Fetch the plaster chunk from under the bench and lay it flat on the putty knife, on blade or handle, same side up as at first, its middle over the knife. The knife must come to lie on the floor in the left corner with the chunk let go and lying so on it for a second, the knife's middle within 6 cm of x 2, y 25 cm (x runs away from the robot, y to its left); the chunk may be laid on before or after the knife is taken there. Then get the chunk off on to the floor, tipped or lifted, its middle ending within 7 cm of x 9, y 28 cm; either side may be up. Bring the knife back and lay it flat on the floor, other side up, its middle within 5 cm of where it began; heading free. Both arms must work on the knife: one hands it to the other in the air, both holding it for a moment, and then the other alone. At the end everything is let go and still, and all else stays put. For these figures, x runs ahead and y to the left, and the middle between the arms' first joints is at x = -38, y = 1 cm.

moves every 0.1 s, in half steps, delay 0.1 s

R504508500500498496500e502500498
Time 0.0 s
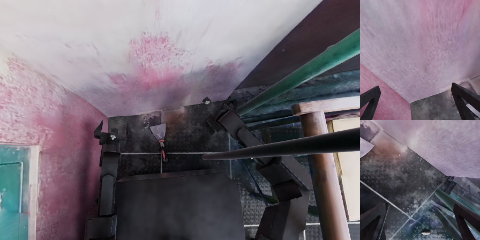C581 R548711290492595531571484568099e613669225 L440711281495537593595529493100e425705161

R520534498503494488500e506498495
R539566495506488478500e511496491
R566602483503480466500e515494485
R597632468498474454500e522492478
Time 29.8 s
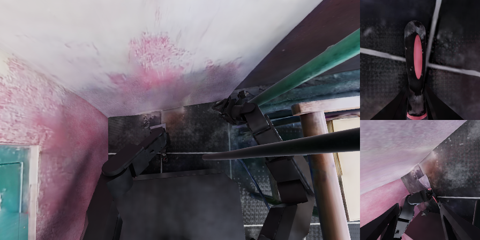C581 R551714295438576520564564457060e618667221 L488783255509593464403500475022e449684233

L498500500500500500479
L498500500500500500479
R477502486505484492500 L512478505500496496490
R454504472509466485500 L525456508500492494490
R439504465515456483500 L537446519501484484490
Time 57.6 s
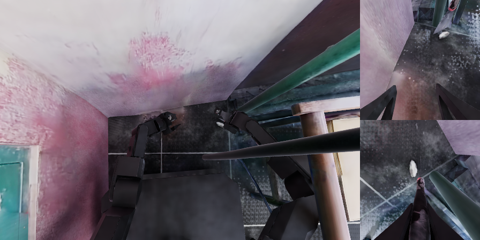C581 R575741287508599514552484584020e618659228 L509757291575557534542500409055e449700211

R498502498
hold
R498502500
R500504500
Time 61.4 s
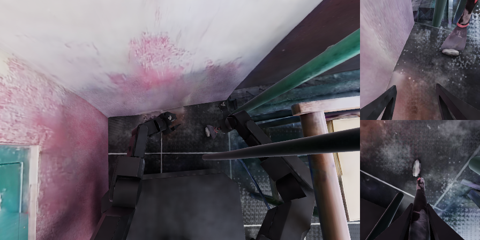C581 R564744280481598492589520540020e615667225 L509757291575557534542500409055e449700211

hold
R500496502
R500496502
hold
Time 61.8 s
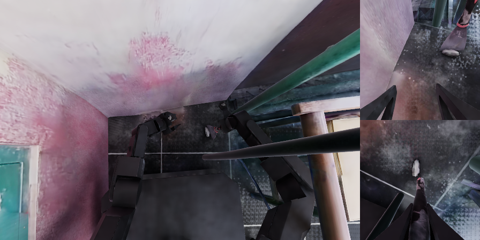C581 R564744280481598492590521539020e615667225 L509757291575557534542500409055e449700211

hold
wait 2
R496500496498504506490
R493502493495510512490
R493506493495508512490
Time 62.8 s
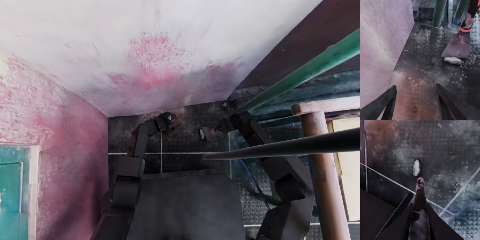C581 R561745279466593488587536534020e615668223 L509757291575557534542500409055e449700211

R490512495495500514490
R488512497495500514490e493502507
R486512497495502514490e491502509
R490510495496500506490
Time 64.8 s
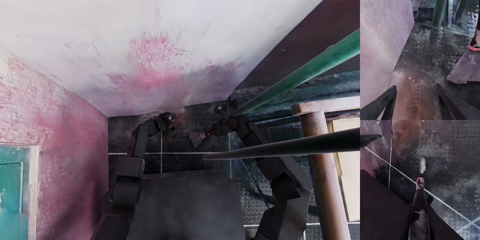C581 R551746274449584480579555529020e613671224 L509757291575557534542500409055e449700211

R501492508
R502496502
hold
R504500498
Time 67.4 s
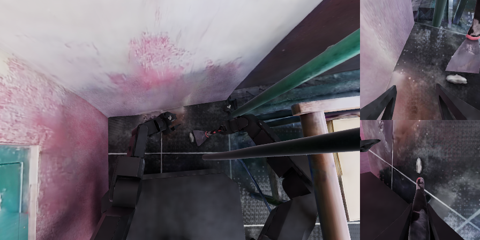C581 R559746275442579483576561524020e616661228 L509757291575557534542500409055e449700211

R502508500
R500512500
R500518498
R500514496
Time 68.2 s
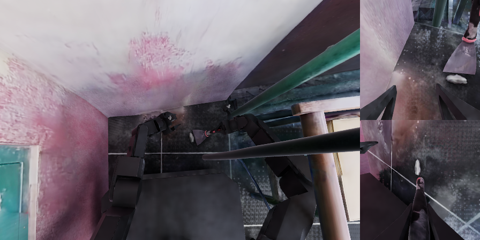C581 R558749276441579483575561523020e614663230 L509757291575557534542500409055e449700211

R502516494
R503516492
R503516490
R503516490
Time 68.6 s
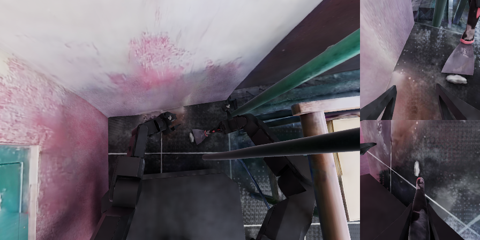C581 R558750277441579483575562523020e613664230 L509757291575557534542500409055e449700211

R503516490
R503516488
R503516488
R505516488
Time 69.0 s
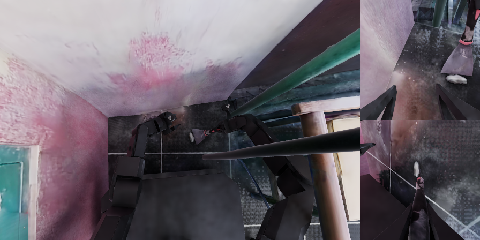C581 R558750277441579483575562523020e613664230 L509757291575557534542500409055e449700211

R503516488
R503516488
R503516490
R503516490
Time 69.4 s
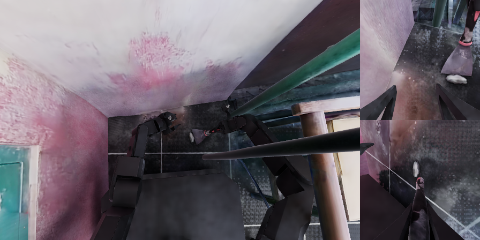C581 R558751277441579483575562523020e612664230 L509757291575557534542500409055e449700211

R503514488
R503512488
R505510488
R505510488
R505510488
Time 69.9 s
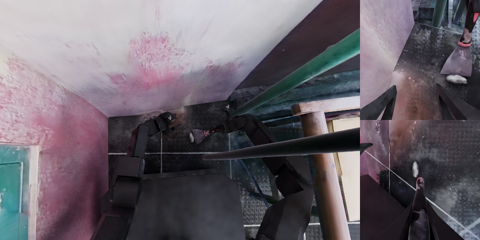C581 R558752277441579483575562523020e612665230 L509757291575557534542500409055e449700211

R505510490
R500500500500500500490
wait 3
R498498502
R496496502498500498490
R490496499
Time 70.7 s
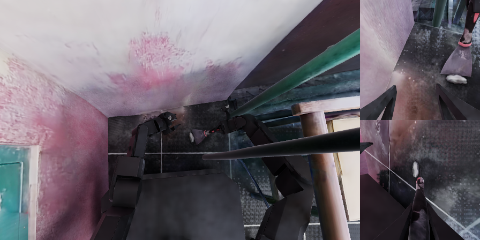C581 R558752277441579483576561523020e612665230 L509757291575557534542500409055e449700211

R486496499
R484494499
R482492497
R480488496
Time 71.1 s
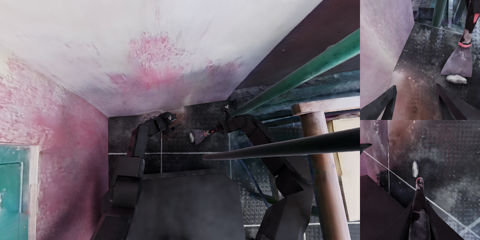C581 R557752277442580483577560522020e612665230 L509757291575557534542500409055e449700211

R480486496
R482482499502498504490
R484478501
R486478501
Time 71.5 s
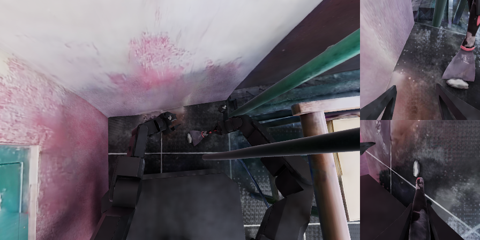C581 R554751275442579482576561522020e612665230 L509757291575557534542500409055e449700211

R486478501
R490478501
R492480501502500504490
R494480501
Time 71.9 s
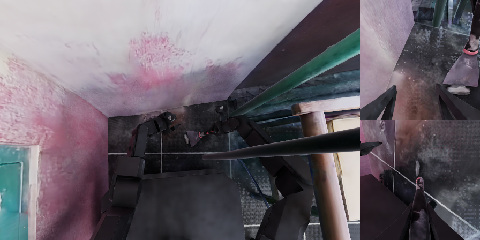C581 R550749274441579482575562523020e612665230 L509757291575557534542500409055e449700211

R496484502
R494484501
R494484501500500504490
R496486502
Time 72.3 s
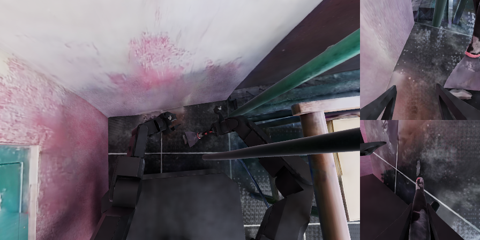C581 R548749274441578482575562523020e612665230 L509757291575557534542500409055e449700211

R492488501
R488488501
R486488499
R490488501
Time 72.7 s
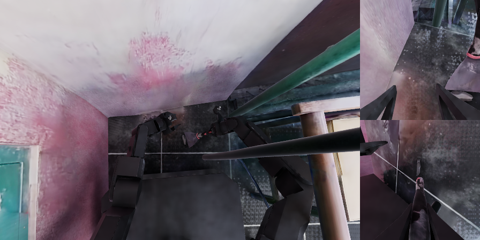C581 R547748273441578481575562523020e612665230 L509757291575557534542500409055e449700211

R494488503
R496488504
R496488506
R496490506
R496490504
R498490506
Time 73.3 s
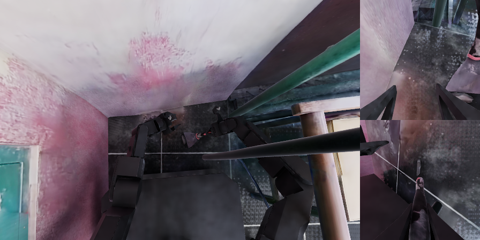C581 R546748273440578481575563523020e612665230 L509757291575557534542500409055e449700211

R500492506
R502496504
R502498502
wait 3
R500500502500502502490
R496502500
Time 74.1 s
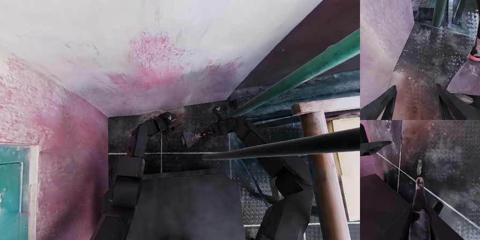C581 R545747273439577481574564522020e612665230 L509757291575557534542500409055e449700211

R494504498
R488504495
R488502495
R485500493
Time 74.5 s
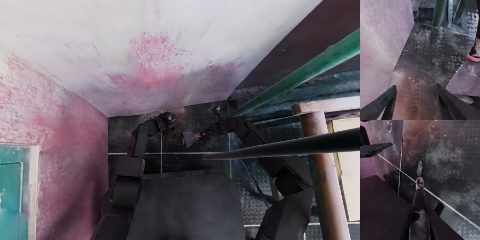C581 R545747273439577482574564522020e612665230 L509757291575557534542500409055e449700211

R480500494
R481500492
R482502495
R486502495
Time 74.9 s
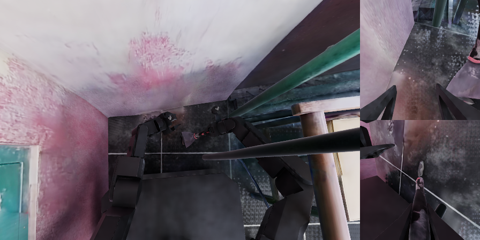C581 R543747273439577483574564522020e612665230 L509757291575557534542500409055e449700211

R488504495
R488504495
R488504495
R490504495
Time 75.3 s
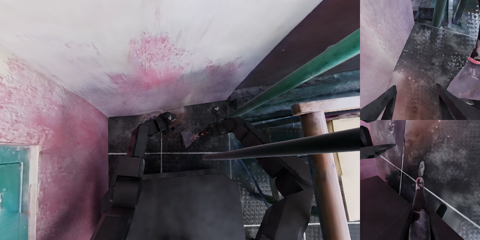C581 R543747273439577482574564522020e612665230 L509757291575557534542500409055e449700211

R494504496
R498504496
R500504496
R502504496
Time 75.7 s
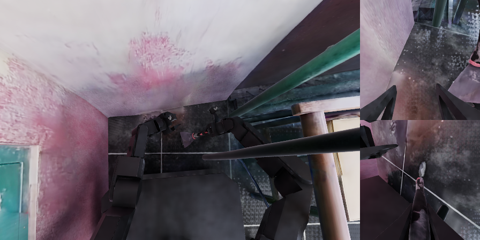C581 R542747273438577482573564522020e611666230 L509757291575557534542500409055e449700211

R502504496
R502504496
R502502498
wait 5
R494502498
R490502495
R488500495
R485502493
R482502495
R484502495
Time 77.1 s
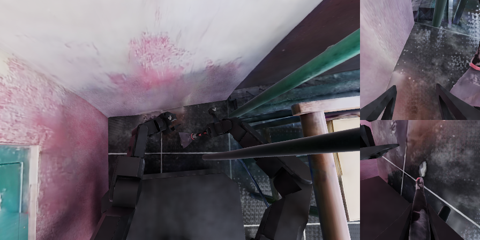C581 R539747272438577482574564522020e611667230 L509757291575557534542500409055e449700211

R490500497
R496494502
R495488508
R495488510
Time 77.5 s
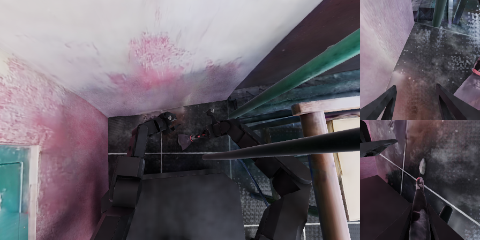C581 R539749270439577481574564521020e610667230 L509757291575557534542500409055e449700211

R497490510
R497490510
R497490510
R499492508
R500496506
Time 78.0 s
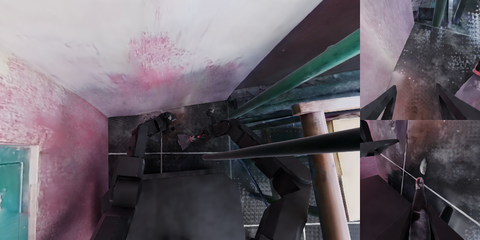C581 R538748270439577481574564522020e610667230 L509757291575557534542500409055e449700211

R501496506
R502496504
R502496504
R500496504
R502496504
R501496506
R502496504
R502498504
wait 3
R502488502 L499466490510504501500
R502476502 L496432478518510501500
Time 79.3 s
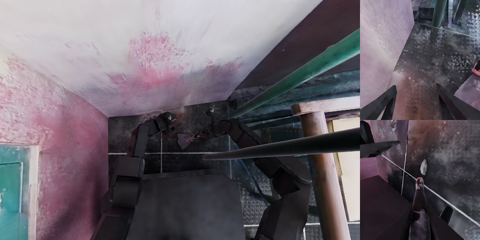C581 R538748270439577481574564522020e610667230 L509756290574558533540501409055e449701209

R499464508506498502490 L496406476526512498500
R503462512508500505490 L494406477528510500500
R501462518509502509490 L488408481530510502500
R494462522513502513490 L492410473530512502500e467510461
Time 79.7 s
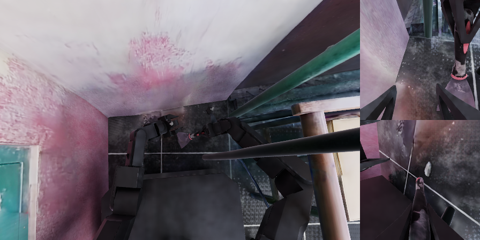C581 R537741273436576485571565525020e612665230 L511738285579551535532515407055e448704201

R490460525517502517490 L500424472528510502500e466508469
R490460527517502517490 L507442468526512504500
R492462525517504515490 L510460471518510501500
R492462525517502515490 L508470477514508501500
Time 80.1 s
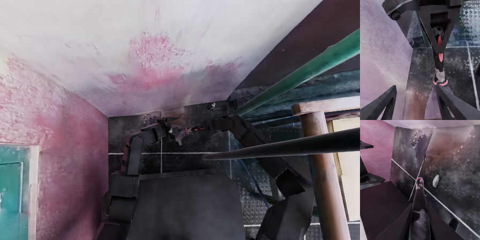C581 R532733279427568495563570533020e613664230 L512725281581545538526530408055e444706196

R492466519515502515490 L499486486508504503500
R496476520511502513490 L495500490
R499484512507502509490 L497506492
R503494510506504504490 L497506492
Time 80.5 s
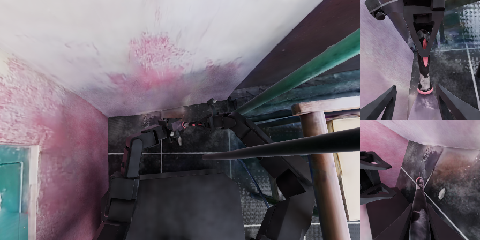C581 R529726283421561501556572540020e614664229 L513723280581544538525533409055e443706195

R504500502 L497506492
R506506499 L497506492e486498497
R508508497 L497506494e486498499
R508508497 L496504496
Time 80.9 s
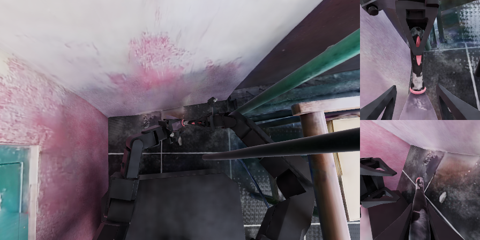C581 R529725284420560502555572541020e614664229 L513724279581545537524533409055e442706195

R508508497
R508508497
R506508497
R506504499
R506504499
R506504499
R504504498
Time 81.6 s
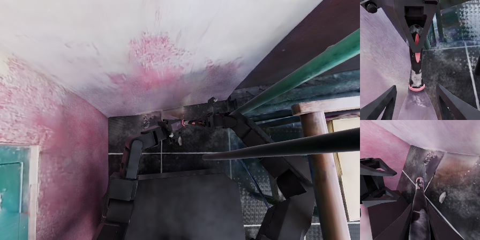C581 R530725284420560503555572541020e614664229 L512724279581545538524533409055e441706195

R502504498
hold
hold
hold
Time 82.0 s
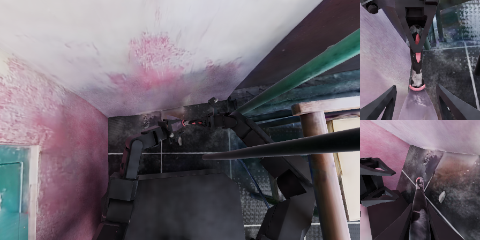C581 R530725283420560503556572541020e614664229 L512724279581545537524533409055e442706195

hold
L515510509500500500492
L527520514500500500492
L529532514
L525524512
L523514512
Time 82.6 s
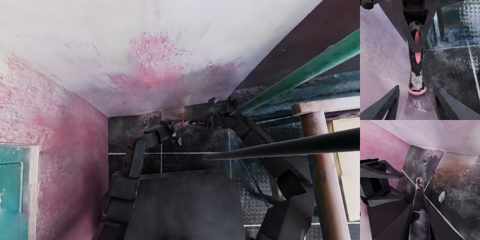C581 R530725284420560503556572541020e614664229 L516727281581545538524534409047e442705197

L519514514e500492526
L519516514e498490526
L513518509
L507518511
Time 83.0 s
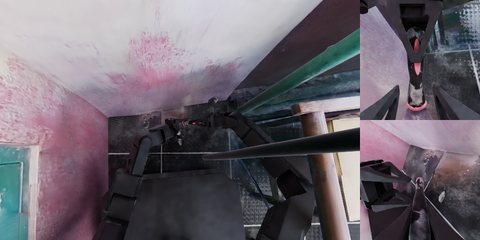C581 R530725284420560503556572541020e614664229 L520728282581544538524534409047e443704200

L507518511
L511514511
L511508511
L509506507e499494518
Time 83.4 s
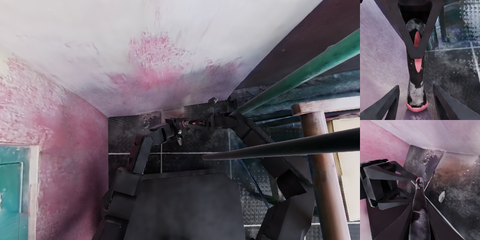C581 R530725283420560503556572541020e614664229 L521730283581545538524533409047e444704201

L503506506e495494516
L498508504
L493508507
L493508507
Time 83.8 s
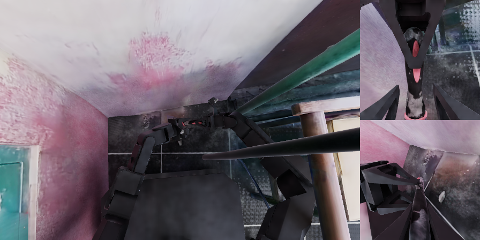C581 R530725283420560503556572541020e614664229 L524730283582543537524533409047e444703202

L494506505
L496502504
L496502502
L498502502
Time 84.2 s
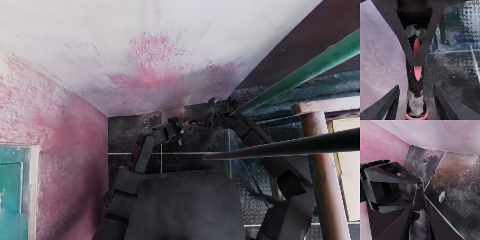C581 R530725283420560503556572541020e614664229 L523730283582544537524533409047e444703203

hold
L498504502500502502460
L496504502500502502460
L496502502500500500467
L496502500500500500478
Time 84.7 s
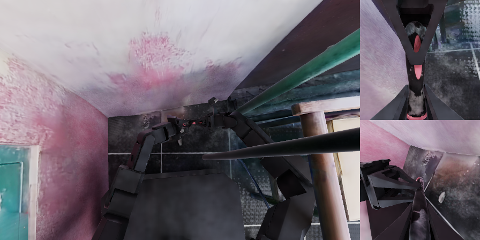C581 R530725284420560503556572541020e614664229 L523731284581545537523533409022e444703203

L496504498500500500479
L496504498500500500479
L496504498
L496504498
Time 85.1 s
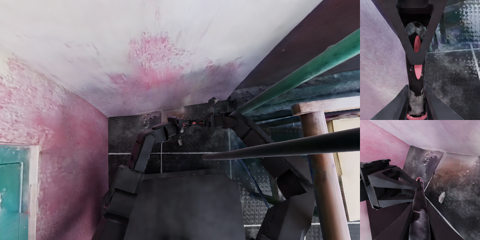C581 R530725284420560503556572541020e614664229 L523731284582545537523533409022e444703203

L498504500
L498504498
L498504500
L498502500
hold
R498500500498500500537
R500500500498500500537
R498498502500500500532
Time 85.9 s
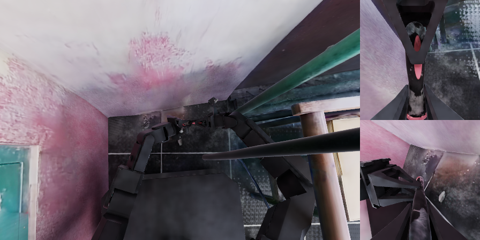C581 R530725283420560502556572541044e614664229 L522732284581545537523533408022e443703203

R498498502500500500512 L508492499
L512490499
L510490501
L506492500
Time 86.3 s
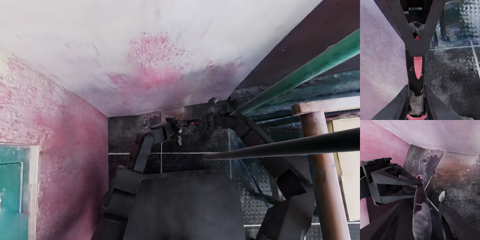C581 R530725283420560502556572541056e614664229 L521732284581546537523533408022e442703203

L504496500
R504498500 L484510501
R508496501 L468522499
R512496501 L460532501
R512496501 L464534499498498506490
R510498501 L472530500
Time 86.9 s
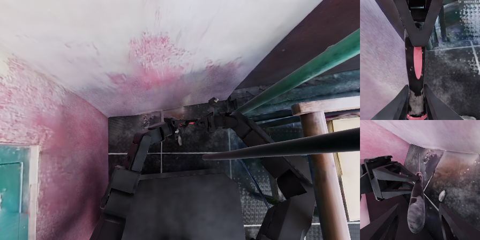C581 R531725283420560502556572540056e614664229 L516735284581544537524533409022e440702203

R506498500 L480520498
R504498500 L480524496
R504498500 L474524500
R504498500 L476522500
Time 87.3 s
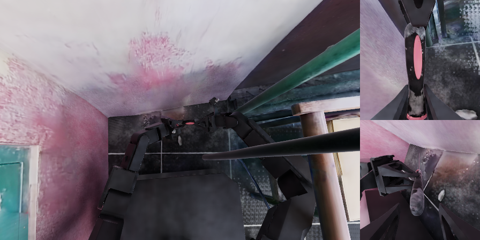C581 R531725283420560502556572540056e615663229 L514737284582544537524533409022e437702203

L480518500
L482518501
L480518500
L482514501
